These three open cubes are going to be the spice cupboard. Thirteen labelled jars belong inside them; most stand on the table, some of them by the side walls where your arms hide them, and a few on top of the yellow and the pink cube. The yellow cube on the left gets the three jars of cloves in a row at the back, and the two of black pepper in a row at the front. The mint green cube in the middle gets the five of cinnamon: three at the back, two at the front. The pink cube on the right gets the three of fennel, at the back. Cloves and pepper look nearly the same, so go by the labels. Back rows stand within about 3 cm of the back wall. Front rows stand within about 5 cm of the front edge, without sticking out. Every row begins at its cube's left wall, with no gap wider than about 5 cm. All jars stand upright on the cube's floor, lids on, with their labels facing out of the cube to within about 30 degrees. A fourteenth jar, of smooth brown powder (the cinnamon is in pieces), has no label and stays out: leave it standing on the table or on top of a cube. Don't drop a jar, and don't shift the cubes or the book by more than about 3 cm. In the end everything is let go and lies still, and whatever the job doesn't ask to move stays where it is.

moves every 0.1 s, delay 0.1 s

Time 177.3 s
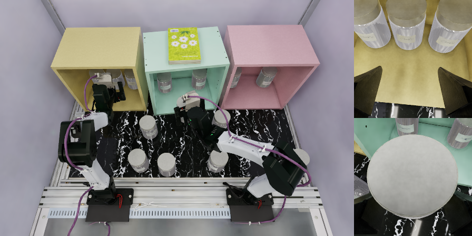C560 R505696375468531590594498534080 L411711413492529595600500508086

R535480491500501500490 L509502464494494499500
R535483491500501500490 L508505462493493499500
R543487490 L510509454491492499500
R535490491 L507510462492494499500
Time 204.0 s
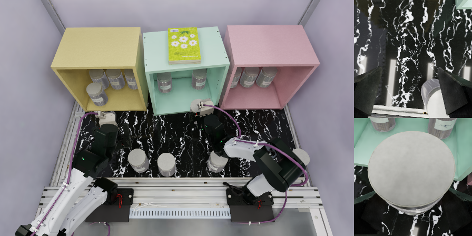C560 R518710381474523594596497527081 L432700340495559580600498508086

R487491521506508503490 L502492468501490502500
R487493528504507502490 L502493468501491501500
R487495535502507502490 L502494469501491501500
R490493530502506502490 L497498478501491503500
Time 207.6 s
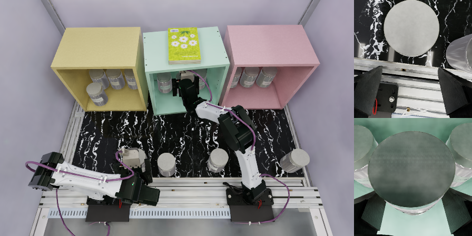C560 R503712424489529595599499512081 L451715310492564576599500511086

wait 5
L502499501
L502499501
L502499501
L502499501
L502499500
L502499500
L502499500
hold
R499504508 L505504506500502499500
R498508516 L509508511500504498500
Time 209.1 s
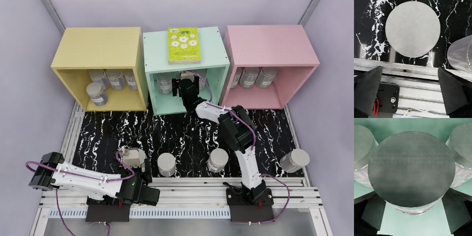C560 R503712424489529595599499512081 L451715310492564577599501510086

R496513525 L509514518500504498500
R497519530 L506519522501504499500
R500521529 L504522524501504500500
R502518526 L505520522501504500500
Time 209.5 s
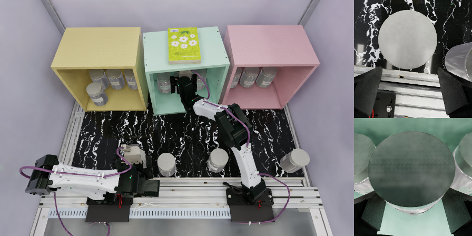C560 R500715433488527596599501512081 L451719316493564577599499510086

R502513517 L506516518501504499500
R500508513 L506513515501504499500
R499506510 L505512513501504499500
R499505509 L503512512
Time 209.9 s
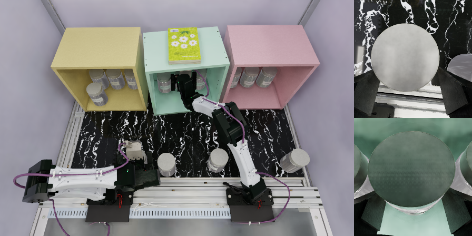C560 R500717438488527596599501512081 L451722321493563577600500509086

R501507508 L503511510
R503510506498499498490 L502510508500501499500
R504512505498499497490 L501509506
R504513505 L499510505499499499500
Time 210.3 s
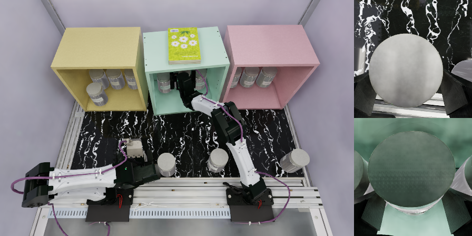C560 R499718440488527596599502512081 L450724324493563578600501508086

R503512505 L497511504
R502510504 L499509502
R502507502 L501508500
R503504501 L502506499
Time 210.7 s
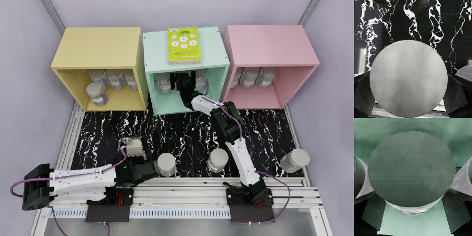C560 R499720441488528595599502512081 L449725326491562578600502509086

R503503501 L502507498
R503503501 L501507498
R503503501 L501507498
R503503501 L501506498
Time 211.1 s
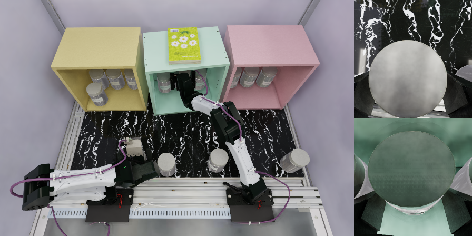C560 R499720441488528595599501513081 L449726326492562578600502509086

R503503501 L502504498
R502502501 L502502498
L502501499
hold
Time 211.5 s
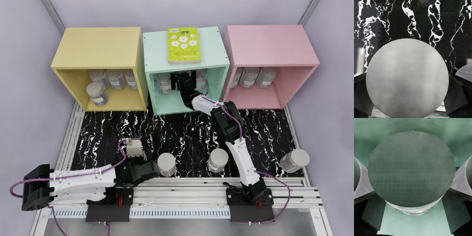C560 R500721441488529595599499513081 L450727325493563577600500509086

hold
hold
hold
R499500500501501501514 L500500500500499500463
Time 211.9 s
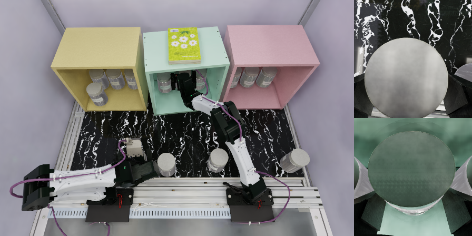C560 R500721441488529595599499513081 L450727325493563577600500509086

R499500500501501501507 L500500500500499500463
R499500500501501501507 L499500500500499501470
L499499500500499500470
R501504499 L500499500500500500470
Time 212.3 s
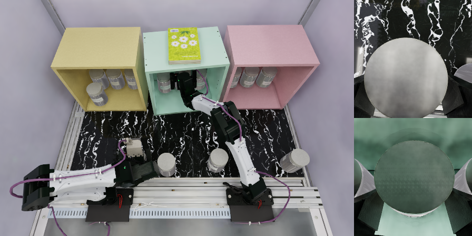C560 R500720442488527596599500513086 L450727325493564577600500509081

R502506498
R502506498
R499505496
R496503493
R498501485500501500500
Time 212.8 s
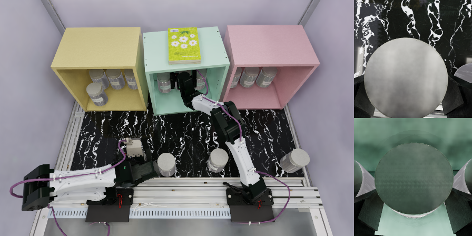C560 R500719442488526596599500512086 L450727325493564577600500509081

R501498477
R501496463500501501500 L497494499500500502490
R502484454 L494488499499500503490
R499466464504501504500 L494487499499500503490
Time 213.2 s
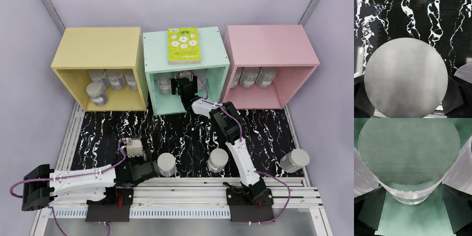C560 R502729433491533594599496511086 L449727325492564577600502509081

R501456468506503506500 L497479499
R507459470506506506500 L501471501
R521474463502512504500 L505466503
R529484460500515502500 L506466504
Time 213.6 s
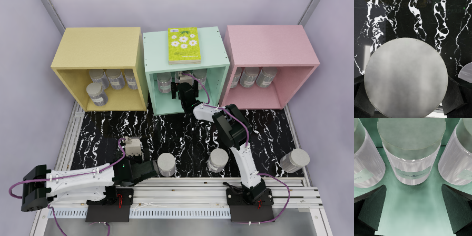C560 R503721425492529595600498509086 L447722324490565575599505509081

R530486464500516502500 L504472505501501499490
R534487464500518502500 L503473508
R538488464499520502500 L504472511
R540490463498520502500 L507469513
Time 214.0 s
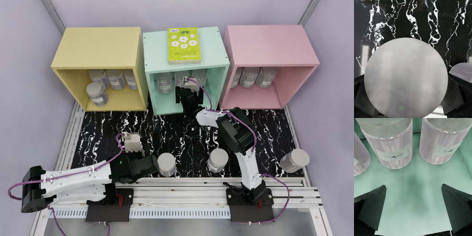C560 R512720415507530595600498493086 L448714326490565575599504510081

R541492461497521501500 L511468515502501498490
R543495459497521501500 L512470517
R542498459496520500500 L511474517501500498490
R543501457495520499500 L513477520502500498490
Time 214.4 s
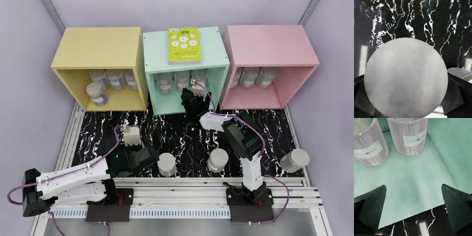C560 R523718406524531592597500475086 L450706330490565576599502512081

R544501457495520499500 L517479521502499497490
R543502458495520499500 L519480522503500496490
R545502456495520499500 L524480526504499495490
R546502454495521498500 L527481529505498494490
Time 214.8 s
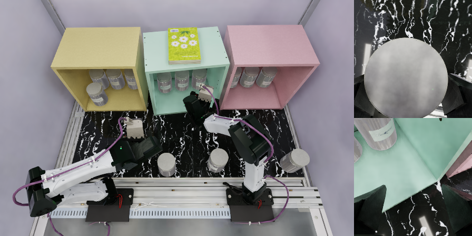C560 R532717398538534586591501459086 L452703335486566574599504515081

R545503454495520498500 L528483529505498494490
R547502453495521497500 L531486531505498494490
R549502452494521497500 L531488533505497494490
R548502453494520496500 L530488532505497494490
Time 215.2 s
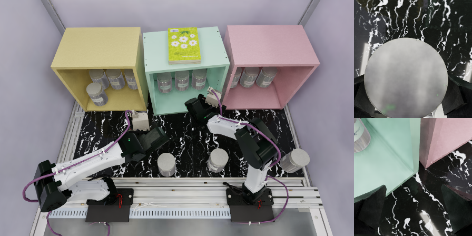C560 R541717390551537577583502444086 L458703342483565574598504519081

R551501452494521497500 L532491534506497494490
R553499451495522497500 L532492534506497494490
R550498454496521496500 L530492532506497494490
R552495454496522496500 L530493534506496495490
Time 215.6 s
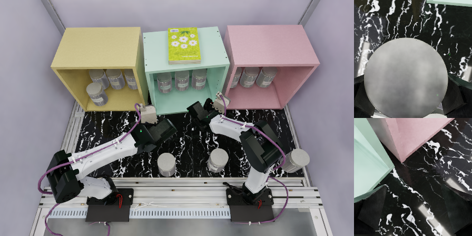C560 R551718380562541566572502431086 L465704350480565573597505523081

R553493453497523496500 L530494535506496495490
R547490459497520496500 L528493532506496495490
R548487459498521496500 L528494534506495495490
R548486459498521497500 L528494535506495495490
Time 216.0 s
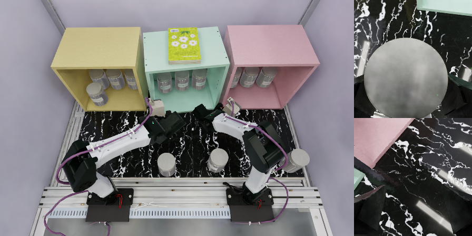C560 R561720371573544552558501418086 L471707357477566572596506525081

R542486463498518497500 L525493532506495495490
R543486461498519498500 L525495534506495495490
R543488458496519498500 L524495535505495496490
R539491460495517498500 L522492532506495496490
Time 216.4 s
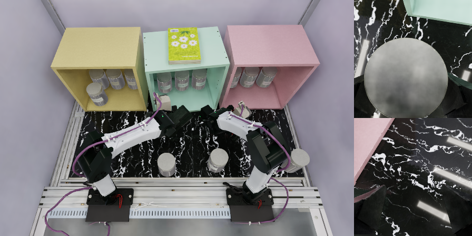C560 R570718366580544541544504410086 L476709364474566571596506529081

R541494455493518499500 L522493534505495496490
R542497451492519499500 L520494533505495497490
R539498452491516499500 L518492530505496497490
R541498450491517499500 L516493532505496497490
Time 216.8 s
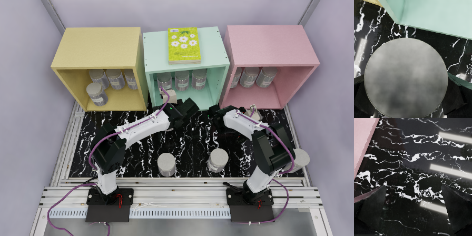C560 R581717359585545525525507403086 L484711374472566570594504533081

R541498449491518500500 L512495531504497498490
R537498452490516500500 L511493530504498497490
R538498450490517500500 L508494529504498497490
R537499448490517501500 L505496527504499498490
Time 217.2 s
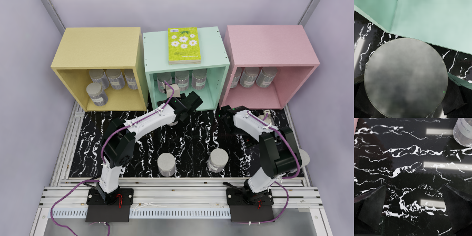C560 R591716352587548511508507401086 L485712382470566569593504537081

R533499450490515501500 L507494524504500497490
R535499448490517501500 L506494522504501497490
R533498450490516501500 L505494520504501497490
R530500451489515501500 L506492519505501497490
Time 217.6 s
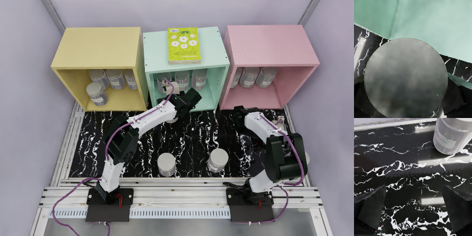C560 R601716345587550496491508401086 L484714386469566568593505538081

R527500453488513502500 L507491517505501496490
R520500458489510502500 L509490514505501496490
R516500461489508503500 L509488511505501496490
R513501464489507503500 L510488510505501496490
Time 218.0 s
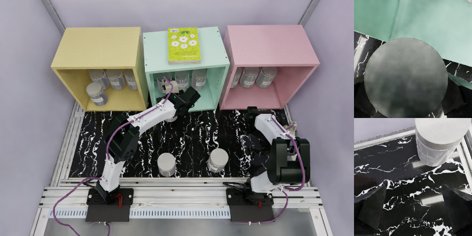C560 R610716338584551484476508403086 L484715387468566568592505538081

R508501468489504502500 L509488510505501496490
R505502470489503502500 L509488510505501496490
R503502471490503502500 L508489509505501497490
R504501470490504502500 L506492507504501498490
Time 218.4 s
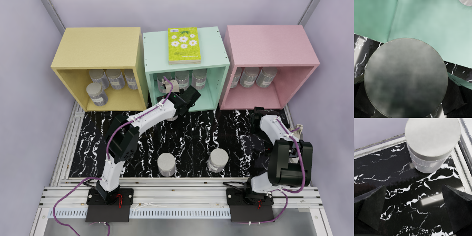C560 R613716335583551479471507404086 L485713389470565570593502537081

R505500470491504502500 L503496504
R504501470491504502500 L501498501
R502501471491503503500
R500501473490502503500
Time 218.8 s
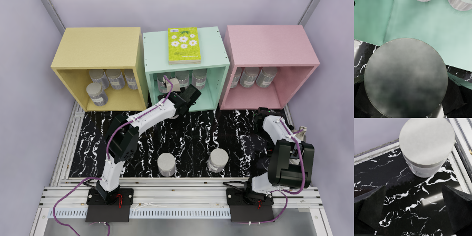C560 R615716333582552475467508406086 L486713390472564571593500537081

R498501475490500503500
R496502477490500503500
R496502477490499502500 L498499499
R496502477490500502500 L498499499
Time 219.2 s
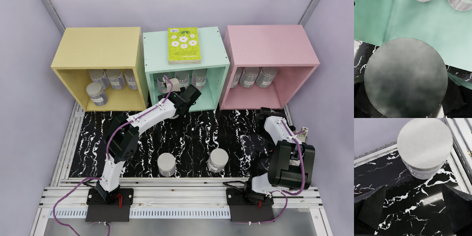C560 R616715333582552475466508406086 L486713390472564571593500537081

R496502477490500502500 L498499500
R496500479491500502500 L498499500
R497499483492500502500 L498499500
R498499488494500502500 L498499500
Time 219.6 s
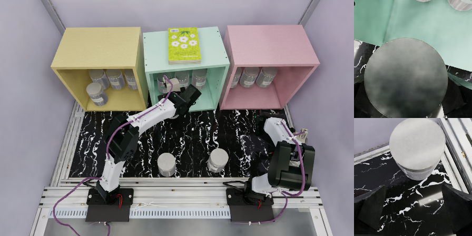C560 R615716329581551472466503406086 L486713390472564572593500537081

R499499492496500501500
R499500496
hold
hold
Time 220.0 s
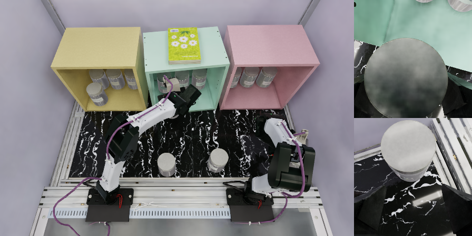C560 R615716327581551470466498406086 L486712390471564572593501537081

R500500502
R500500502
R500500502
R500500502
R500500502
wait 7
L499504511
L497508523500502500490
L495513535
L494517542
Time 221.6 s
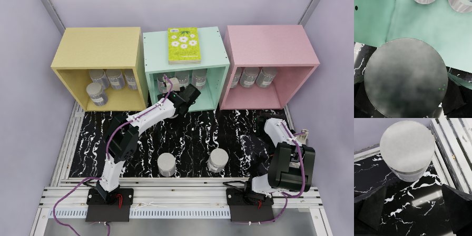C560 R615716327581551470466498406086 L484712393470563572593502537081

L499519540
L504517534499502497490
L508512529499503496490
L510509526500503495490
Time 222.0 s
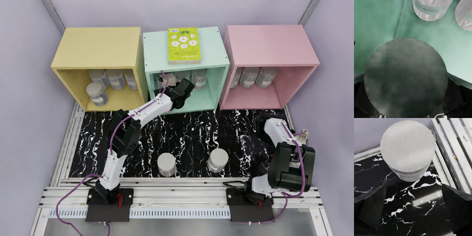C560 R615716327581551470466499406086 L480717402468562571592505538081

L508508523500502495490
L507509519500502496490
L508511516499502496490
L509512514499502496490
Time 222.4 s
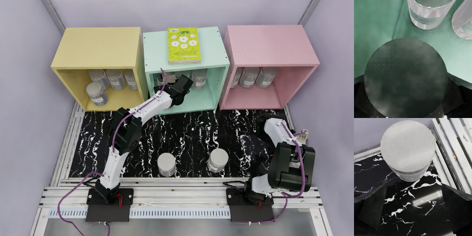C560 R615716327581551470466499406086 L479717406468562572592504538081

L509513514499501495490
L508513514500501495490
L507512514500501495490
L508510512500501495490
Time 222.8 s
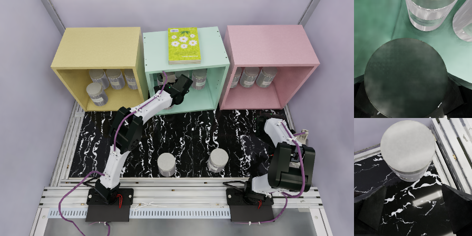C560 R615716327581551470466499406086 L479719408468563571592504538081

L508509510500501496490
L509509509499502496490
L510508509500502496490
L510508509500502496490
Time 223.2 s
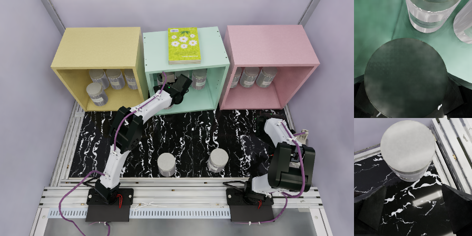C560 R615716327581551470466499406086 L478720408468563571592504538081

L510507509500502496490
L508507507500501496490
L505505505499501497490
L502501502
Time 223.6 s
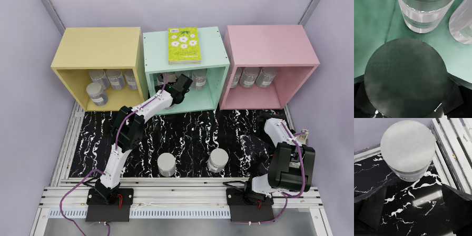C560 R615716327581551470466499406086 L481722410470564571593502537081

L501498501
L501498500
hold
L500498499
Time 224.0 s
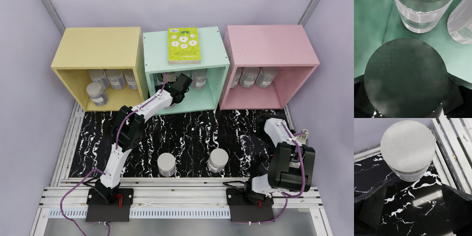C560 R615716327581551470466499406086 L481722411471564571593501537081

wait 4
R500500500499497501500 L500499499500500500514
R499500500499494501500 L500499499500500500507
R498500499499491502500 L504499495500499500507
R497499495498488503500 L509499492
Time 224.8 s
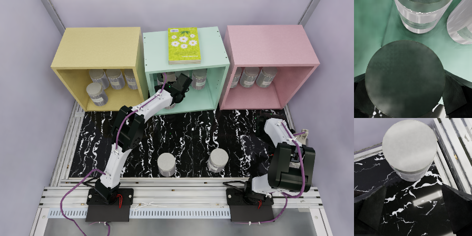C560 R615715328581552473468500405086 L481722411472564571593500537086

R495500490497486503500 L510498482500498500500
R494502489496484504500 L508499473500497501500
R494503489495483504500 L513498462
R493503491495483504500 L515494454500498502500
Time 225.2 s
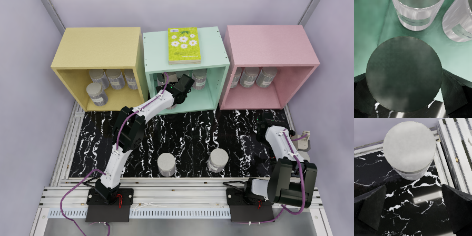C560 R614714325582554483479501402086 L485721408472563572593499538086

R494504493495485503500 L512491456
R494504493495485503500 L510487456502503502500
R494506493495485503500 L508486456503507502500
R494505492495485503500 L507486455504510503500
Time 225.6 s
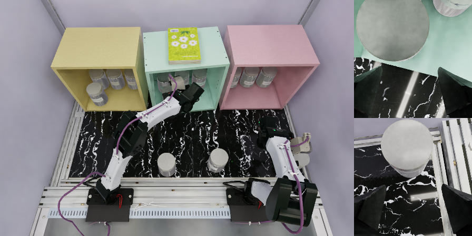C560 R613713323582556492491499400086 L492719395475563573594499533086

R494505492496484503500 L512483457506515502500
R493505491495484503500 L515482458507519502500
R494506492495486503500 L510486465506517503500
R494506493495485503500 L509487466506518503500
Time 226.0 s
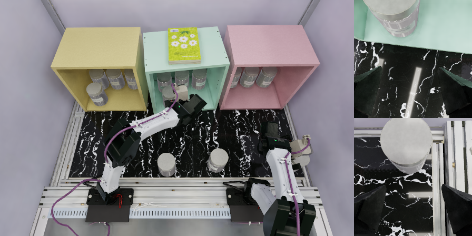C560 R611712321581558503504500400086 L497714382487560579598498517086

R494507493495485503500 L510489465507519503500
R495508493495486503500 L506494466505517504500
R495506493496485503500 L509493462505519503500
R494506494496484503500 L511490462506520502500
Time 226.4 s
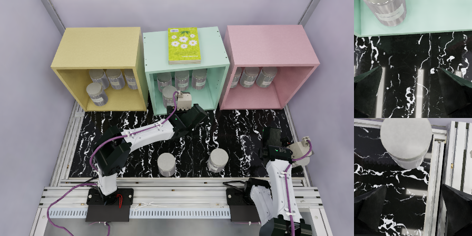C560 R609712318579560512516500401086 L501710372500555583600499501086

R495507496496486503500 L507495467505517502500
R494507496496485503500 L510495463504519502500
R494508497496484503500 L513495462505520501500
R495507497497486502500 L510500465503518502500
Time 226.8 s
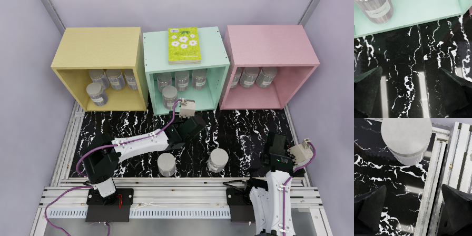C560 R608712316576562519525499403086 L503707364512550585599500486086

R495506498497486502500 L511499461504520501500
R495505500497486502500 L514497461504521500500
R495507500497488502500 L510500465503518500500
R496506500498489501500 L513499461504520500500
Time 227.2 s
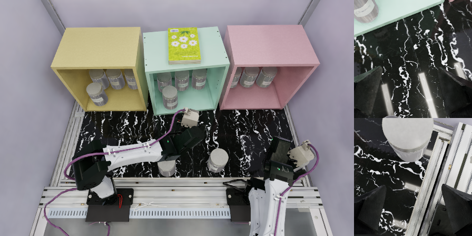C560 R607711314572563527535500406086 L508704351529546584594502466086

R496506500498489501500 L515498460504522499500
R497507500498491501500 L511503464503519500500
R499506499499493501500 L513501461504521499500
R499505499499495500500 L515500460504522497500
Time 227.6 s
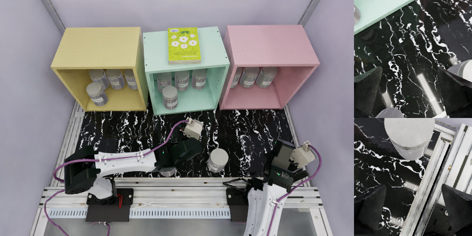C560 R606711313570564532540501408086 L512701342544542579587502451086

R500505499499496500500 L512503465504519498500
R500506501499496500500 L513503461504521497500
R500506502499496500500 L515502459505522495500
R500506503499497500500 L511505465504519496500
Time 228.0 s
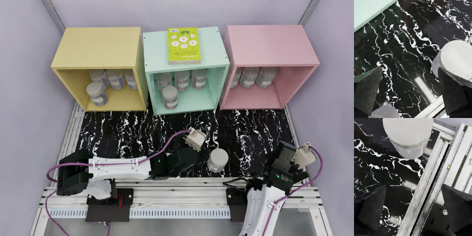C560 R607711312570564532541501409086 L517700331559537572577502436086

R500505504500497500500 L510508463504520495500
R500505504 L509509464504520493500
R500504503 L507514464504520492500
R501501504 L508516464503521492500
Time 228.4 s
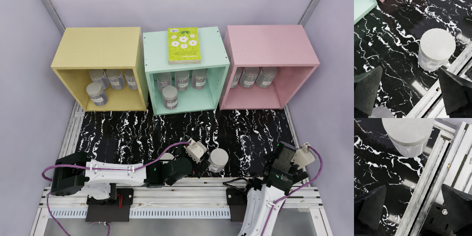C560 R606712312568566532543500409086 L519702321572531562565501424086

R502498504 L512517473503518492500
R502498504 L514517480502515493500
R502498503 L513515485502512494500
L511520489501509498500
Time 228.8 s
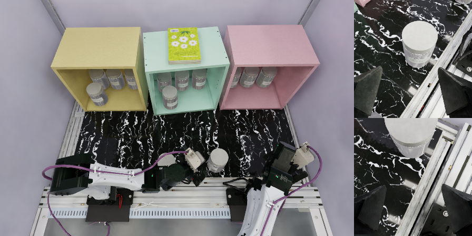C560 R606712313569565534543501410086 L522704317580525554556499417086

L506521492500507501500
L504521495500505502500
L502522496500505503500
L501521497500504503500
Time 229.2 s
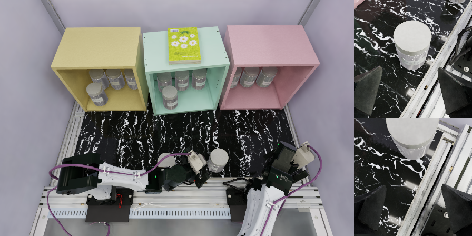C560 R607712313569564534543501410086 L525708316582524551553499415086

L501521497500504504500
L500521498500503504500
L500519499500503503500
L499515499500503502500
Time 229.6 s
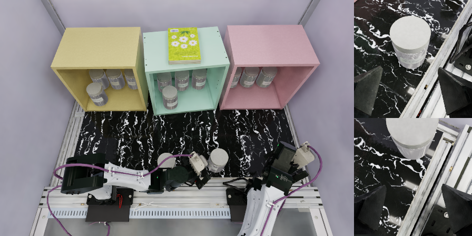C560 R607712313569564534543501410086 L526711315582526550552500415086

L499512499
L498510498
L498510497
L497511498499502502500
